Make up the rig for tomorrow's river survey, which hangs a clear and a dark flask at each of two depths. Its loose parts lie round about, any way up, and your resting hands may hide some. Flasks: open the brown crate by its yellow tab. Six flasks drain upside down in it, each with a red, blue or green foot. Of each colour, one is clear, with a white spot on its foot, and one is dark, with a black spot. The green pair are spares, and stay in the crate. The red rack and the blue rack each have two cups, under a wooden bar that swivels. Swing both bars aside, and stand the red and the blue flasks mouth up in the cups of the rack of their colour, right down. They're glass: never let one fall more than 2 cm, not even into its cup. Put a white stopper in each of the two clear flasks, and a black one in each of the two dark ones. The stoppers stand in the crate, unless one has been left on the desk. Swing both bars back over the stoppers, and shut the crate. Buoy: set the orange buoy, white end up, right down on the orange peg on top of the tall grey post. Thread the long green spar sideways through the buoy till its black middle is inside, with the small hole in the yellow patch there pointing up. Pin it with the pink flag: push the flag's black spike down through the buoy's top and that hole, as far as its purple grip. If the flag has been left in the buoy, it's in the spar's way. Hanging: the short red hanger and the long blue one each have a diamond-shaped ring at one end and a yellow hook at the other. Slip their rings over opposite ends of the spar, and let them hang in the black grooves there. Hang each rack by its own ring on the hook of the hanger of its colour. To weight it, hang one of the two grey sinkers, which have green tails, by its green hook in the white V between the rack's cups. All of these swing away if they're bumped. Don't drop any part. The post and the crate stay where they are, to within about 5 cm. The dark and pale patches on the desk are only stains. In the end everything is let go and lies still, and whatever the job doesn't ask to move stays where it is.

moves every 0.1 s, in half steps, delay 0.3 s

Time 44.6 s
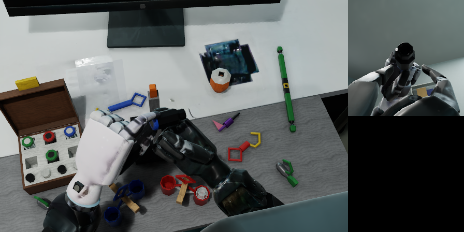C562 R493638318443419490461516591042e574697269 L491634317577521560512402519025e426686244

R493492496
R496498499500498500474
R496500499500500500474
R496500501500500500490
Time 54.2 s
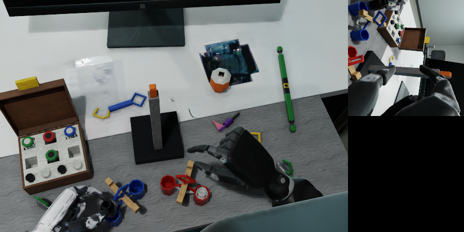C562 R508662313411535530472407525036e607690269 L465689297596526511489500599018e416684206

L495506503e484484499
L495508503e482482500
L496506501
L496500501
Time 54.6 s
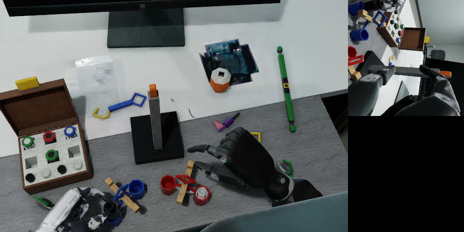C562 R508662313411534530472407525036e606690269 L465691298596525510490500599018e415684207

L495498503
L495498503
L495496503
L497496504
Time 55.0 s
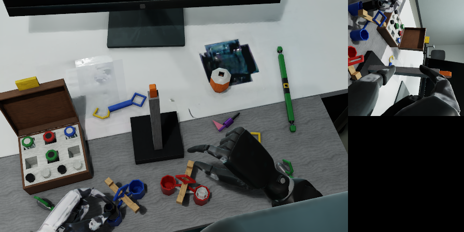C562 R508662313411534530472407525036e606690269 L465692298596526510490501599018e413682207

L498498502
hold
hold
hold
hold
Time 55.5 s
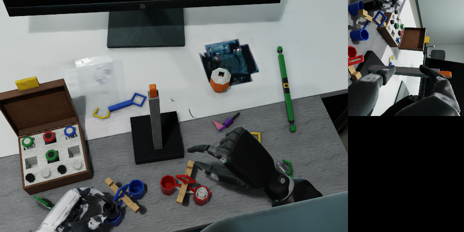C562 R508662313411535530472407525036e606690269 L464692298596526510489500599018e413682207

L498504500500498502500
L498508500499498504500
L498508498
L498506498
L498508500
L498510500
L500512500e487486502
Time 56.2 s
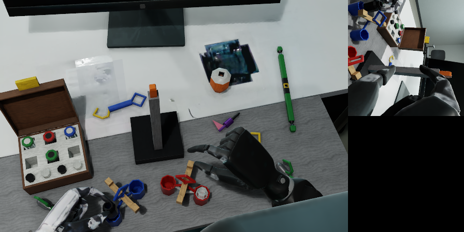C562 R508662313411535530472407525036e606690269 L464692298596527511489500599018e413682207

L500510498e485484501
L498512498
L500508500
L500510502
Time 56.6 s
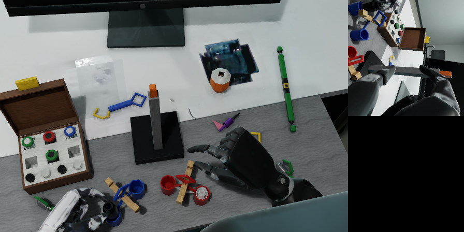C562 R508662313411535530472407525036e606690269 L464694298596527511488500599018e412681207

L502514500e493492503
L500514500e491490502
L500516498
L500514500
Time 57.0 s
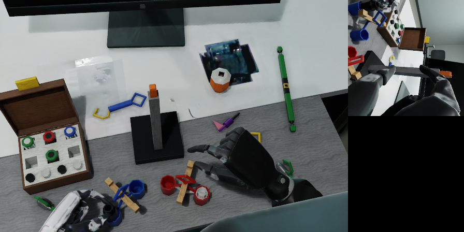C562 R508662313411535530472407525036e606690269 L464696298596527511488500599018e411680207

L500512500
L502514500
L500516500
L502516500e495496503
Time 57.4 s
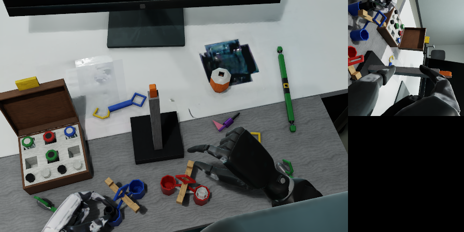C562 R508662313411535530472407525036e606690269 L464698298596527511488500599018e411679207

L502516500e495496503
L502518498
L500512500
L500512500
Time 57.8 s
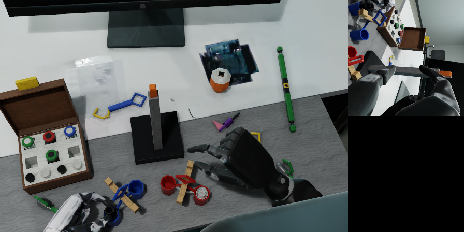C562 R508662313411535530472407525036e606690269 L464701298595527511488500599018e411679207

L500516500
L500516500
L502510500
L504504501
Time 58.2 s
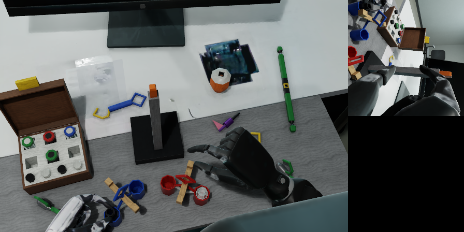C562 R508662313411535530472407525036e606690269 L463703298595528511488500599018e411679207

L504502499
hold
hold
L502502498500500500536
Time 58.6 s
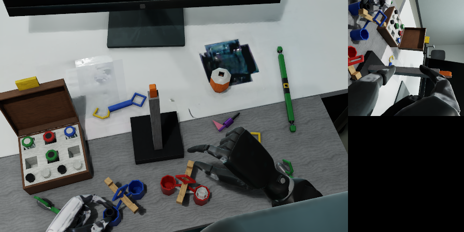C562 R508662313411535530472407525036e606690269 L463704298595528511488500599018e411680207

L502502500500500500536
L500502500500500500520
L500500498500500500505
hold
hold
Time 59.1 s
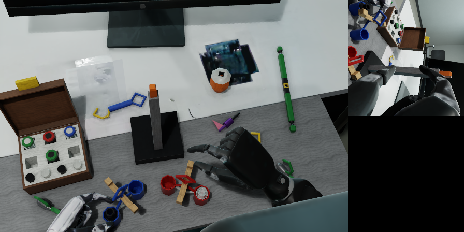C562 R508662313411535530472407525036e606690269 L464704298595528511488500599040e411680207

hold
L480496498
L462490494
L457478501505502507496
L455466509513504517500
L476452528526504532500
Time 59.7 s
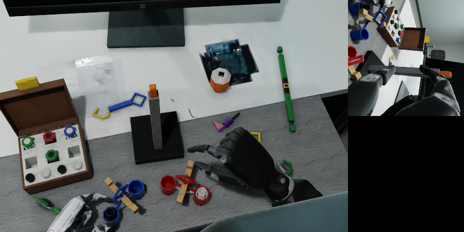C562 R508662313411535530472407525036e606690269 L463704297596527511489499599041e411679207

L493440544536502544500
L495430554538492546500
L487430556534482546500
L467438552522470541500
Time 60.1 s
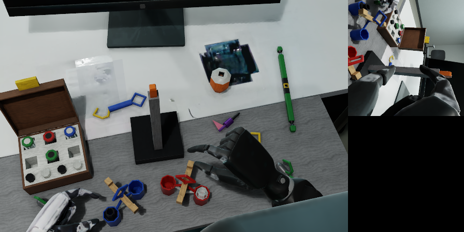C562 R508662313411535530472407525037e606690269 L456699300590541513491487599041e407675207

L458442549513460537500
L446458544500452522500
L434470546493436494500
L413490548486426479500
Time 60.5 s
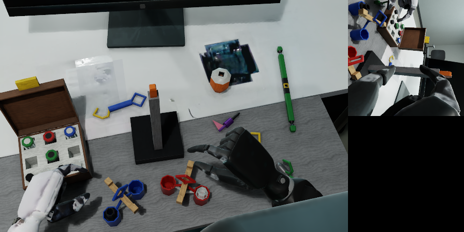C562 R508662313411535530472407525037e606690269 L450688310568565534486466593041e410676214

L414490554490430469500e680554640
L435490558497444467500
L439496559496450471500
L443514560489452471500e586470619
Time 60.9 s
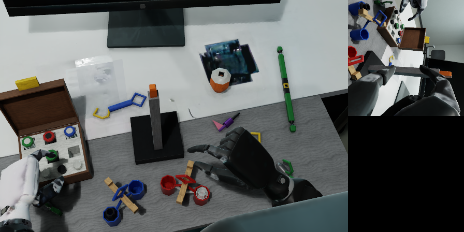C562 R508662313411535530472407525037e606690269 L435685318546572552454470584041e440698228

L452528564488454471500
L490540567487470473500
L511542567488480477500e569454581
L523538556493488484500e561464559
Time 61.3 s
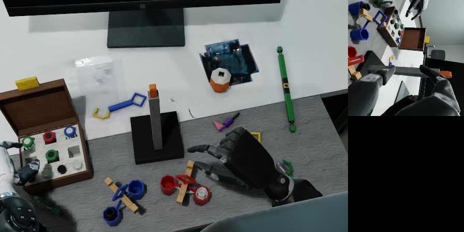C562 R508662313411535530472407525037e606690269 L419689326535570562422485561041e459697250

L533532549498496491500
L524516531
L510506512
hold
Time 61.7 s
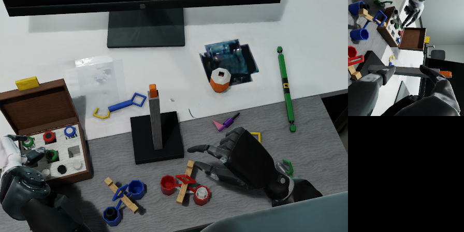C562 R508662313411535530472407525037e606690269 L419697336534571561413499549041e470691263

L498496502
L498496502
hold
hold
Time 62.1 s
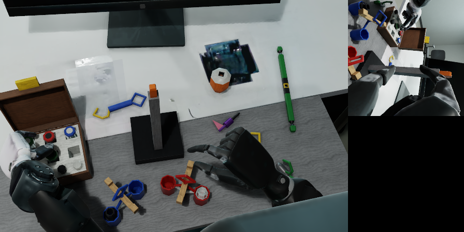C562 R508662313411535530472407525037e606690269 L421700339536571560413501550041e472690264

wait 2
R502496498508504510494 L503508505
R505490497518508522494 L507516507502500498500
R506494481524512533500 L512520513
R509498467529514540500 L516520513e533484517
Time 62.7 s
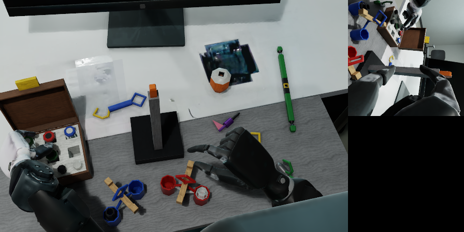C562 R508662313411533531473407524037e606691268 L421699339535571561413500550041e472689265

R501508453527512540500 L515520515e538480522
R494516450521508535500 L519514518
R471510474512504523500 L516508513
R453502501504502511500 L507504506
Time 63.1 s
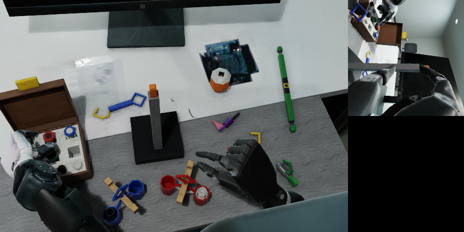C562 R510659309410504543497400504036e601696260 L421702341534571562413500549041e475689265

R466496507 L504502503500502500473e518486514
R484490501 L504502503500502500473e518486514
R496494499 L505500503500500498489
L504500503500500498495
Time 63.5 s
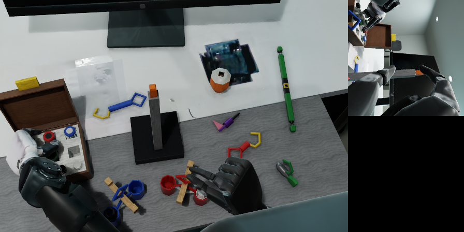C562 R505661305411490545510401497036e592700254 L423703343535571562413500549035e478687267

L502500500500500500495
L502500500500502500495
L502500500500502500505
hold
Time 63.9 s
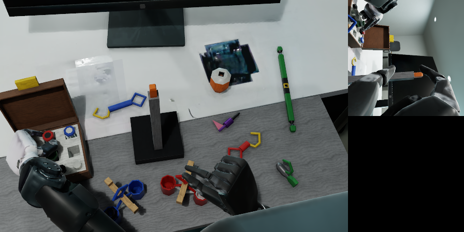C562 R504661305411489545511401496036e590701255 L423704343535571562413500549024e480686269

hold
hold
L500492500
L498484500
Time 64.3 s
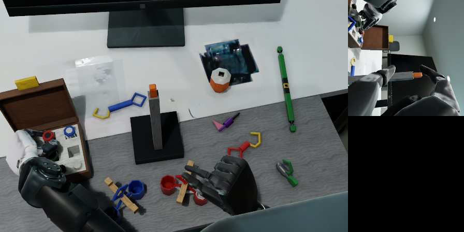C562 R504660305411488545511401496036e590700255 L423704343535571562413500549024e480685269

L500476500
L500468500e513480519
L500462500e516474524
L503456505
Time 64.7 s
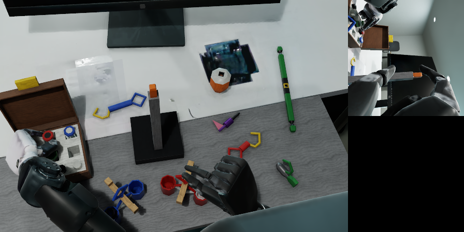C562 R504660305411488545511401496036e590700255 L423703342535571561413501549024e480685269

L500458502
L498458502
L491452484502498513500
L486446467501498527500e517502495
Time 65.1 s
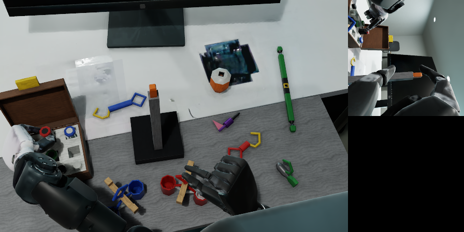C562 R504660305411488545511401496036e590700255 L423697343536571561413501550024e482681273

L486452438503498546500e528532461
L494468417505502556500
L509480404508506561500
L524484403510512559500
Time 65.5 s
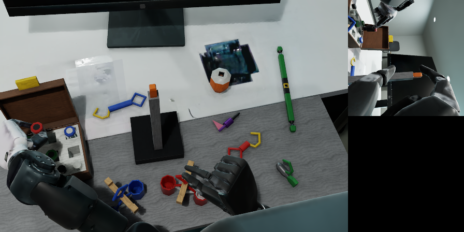C562 R504660305411488545511401496036e590700255 L421686339527574562414489550024e483681272

L549478410512520553500e507582363
L562476415512524549500e491576353
L573474423515532546500
L574474427516534542500
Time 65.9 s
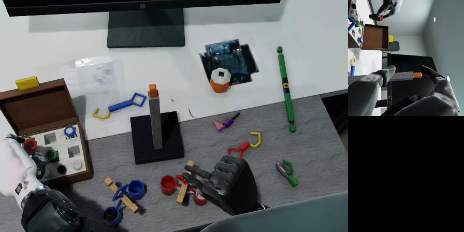C562 R504660305411488545511401496036e590700255 L425678324501573568430452553024e489692256

L580474439515538536500
L586474448516544530500e437532377
L587476452518546524500e414526381
L589480455518550522500
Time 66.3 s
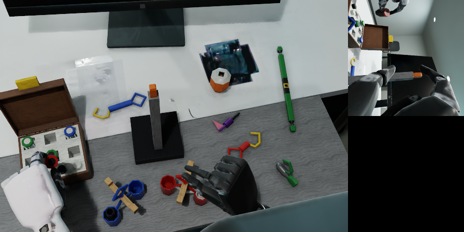C562 R504660305411488545511401496036e590700255 L440669312498562578460428556024e488703233

L590486461519552516500
L589488465520552512500
L587488473525552505500e417494445
L586490481531550500500e416492461
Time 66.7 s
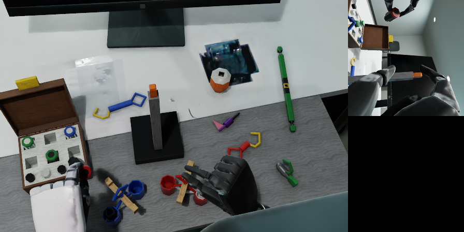C562 R504660305411488545511401496036e590700255 L458662305517549585490415551024e476706215

L590502488535546499500
L595510495542542496500
L587516493538532495500
L579518492531526498500e476498518
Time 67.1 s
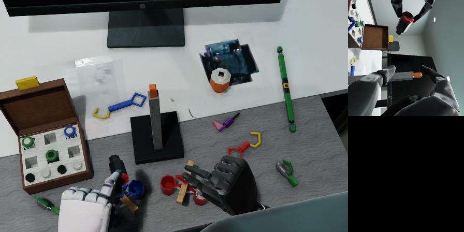C562 R504660305411488545511401496036e590700255 L476657300546530584508405529024e464706207

L564514486524520501500e474498515
L549512488518516502500
L526508493510508500500
L508504500e489498504
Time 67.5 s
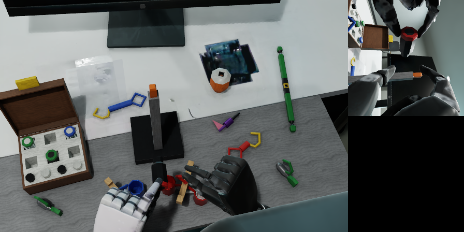C562 R504660305411488545511401496036e590700255 L493658298563508577510400502024e462706208

Le488498500
hold
hold
hold
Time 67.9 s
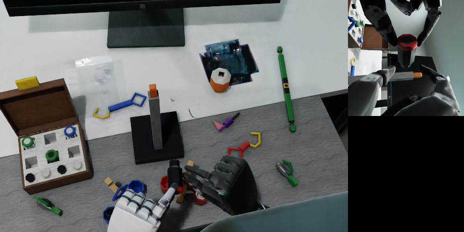C562 R504660305411488545511401496036e590700255 L498660297567503574510401495024e460706210

hold
hold
hold
hold
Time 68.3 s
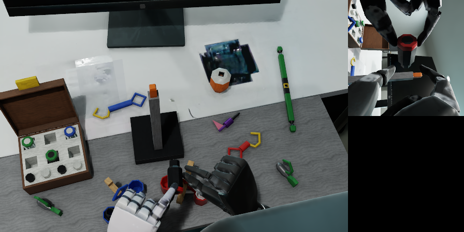C562 R504660305411488545511401496036e590700256 L498660297567503574510401495024e460706211

R491500506496500499500
R483500515493500496500
R477498514
R477494512
R478496510
R478496510
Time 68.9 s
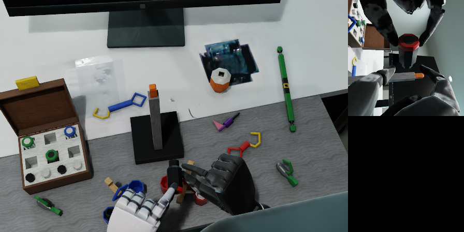C562 R503660306411490545509400497036e589700256 L498660297567503574510401495024e459706210

R484498507
R493498503
R498500502500500500475
R498500500500500500475
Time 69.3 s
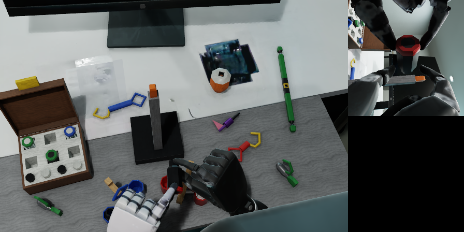C562 R499660308411490545510400498036e586700258 L498660297567503574510401495024e459706210

R498500500500500500492
hold
hold
hold
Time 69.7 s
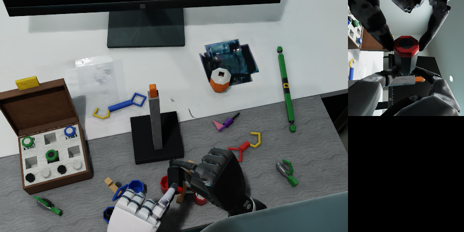C562 R499660308412490546510401498017e585700259 L498660297567503574510401495025e459706210

R498500500500500500505
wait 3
L500500498500500500523
L500500498500500500523
L500500500500500500511
hold
hold
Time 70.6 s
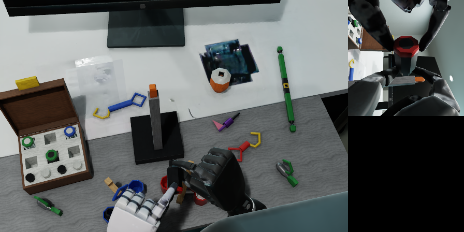C562 R498660308411490545510401498017e585700259 L498660297567503574510401495030e459706210

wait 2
L482502488
L464506478
R514504511487498503500 L443496490494504499495e416480489
R529506520474496507500 L433488507490510498495e390470510
R541510529461494512500 L458460549482520498500
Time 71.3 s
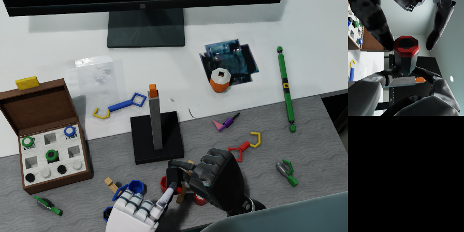C562 R498660308411490545510400498017e585701259 L496660296567502574509401495035e457705210

R547516530452490515500 L483434582476530497500
R547522528445486518500 L513412586475538503500e398438649
R548522524443482521500 L527404579476544507500e393412656
R542520515442476523500 L541422557480540516500
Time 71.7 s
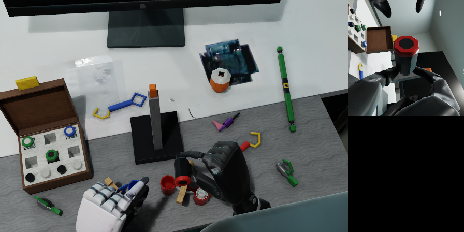C562 R503661313410494543516403519017e587701257 L486656300575506566502400506035e441700214

R537518510444474523500 L551434541486534518500
R528514504448470526500 L555464530491520513500
R523508498449468529500 L554484525496510509500e500468561
R515500497453466531500 L536496513499504504500e495478534
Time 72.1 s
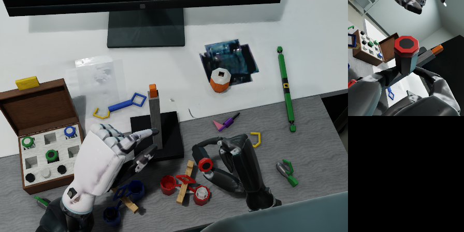C562 R510665318405495531524423559017e592701253 L491641313590517541508403523035e427688239

R511492498457466532500 L518500504
R504484501460466537500
R500474502463464541500
R495466505465464544500
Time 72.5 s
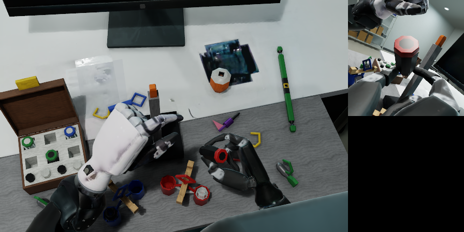C562 R514667318402482512519456588017e596700252 L499638316591523533514405526035e425683249

R494460509467466544500e465506509 Le483482505
R490456508470466547500e453508509 Le480480506
R488452510467466551500
R480450508470464549500
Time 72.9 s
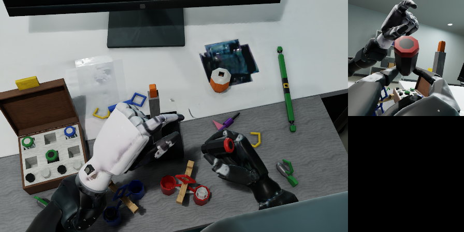C562 R514663319411455496503487599017e595700254 L499638317591522534514404526035e425682250

R478448508472464547500
R477444503472462547500
R475442501472460547500 Le487484503
R478448498478464540500 Le485484505
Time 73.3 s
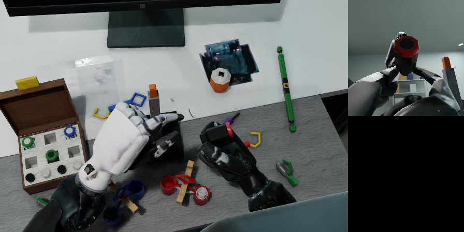C562 R512654320433427491479507597017e587701257 L499638317591523534515404526035e423680250

R482454498483468535500e447500508
R486464497488476528500e456500503
R490470498489482524500
R492482498493490513500
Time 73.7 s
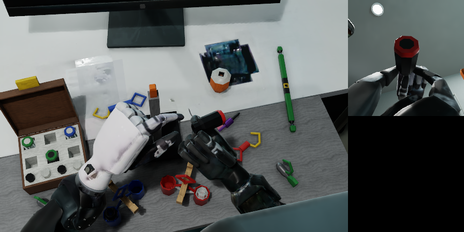C562 R508645320460409493451515586017e579701260 L499638317591523534515405526035e421679251

R496492499499496504500
hold
hold
hold
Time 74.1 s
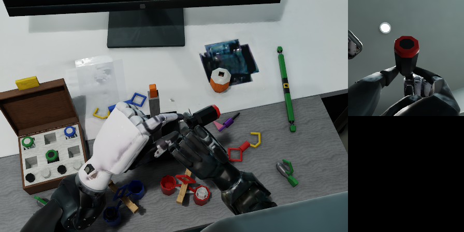C562 R506641320472404495441513580017e573701261 L499638317591523534515405526035e421678251

hold
L509504506502500498500
L518508510505498497500
L524510511
L527506508
L523504509
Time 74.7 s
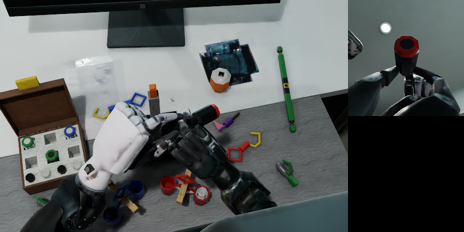C562 R506640320472404495441513579017e573700261 L499638317591523535514404525035e422678251

L523504509
L517504506e506496511
L510502502e498494508
L504500501502500500474
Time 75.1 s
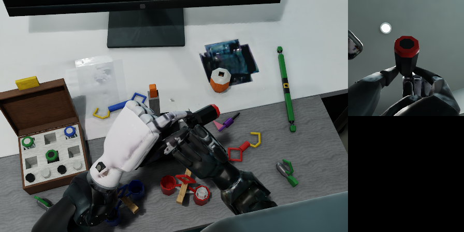C562 R506640320472404495441513579017e573700261 L503640319591522535513404524035e425680253

L500500500500500500474
L500500500500500500492
hold
hold
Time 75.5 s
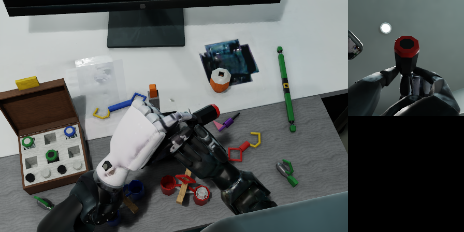C562 R506640320472404495440513579017e573700261 L505640319591521535513404524018e426680255

hold
L500500500500500500505
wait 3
R500500500500500500523
R500500500500500500523
R500500500500500500512
hold
